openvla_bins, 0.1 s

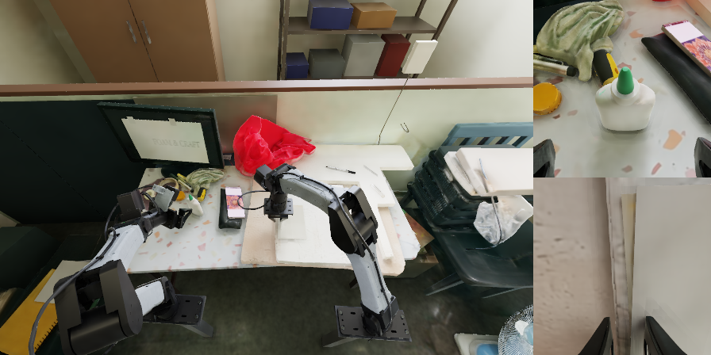R 41 156 847, 0 66 75, 100 1 -1, 21. L -317 108 810, 33 -18 93, 91 31 -26, 85. Camera 814, 1 -65 -76

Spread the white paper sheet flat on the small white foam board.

130 126 126 128 128 128 54 128 128 128 128 128 128 224
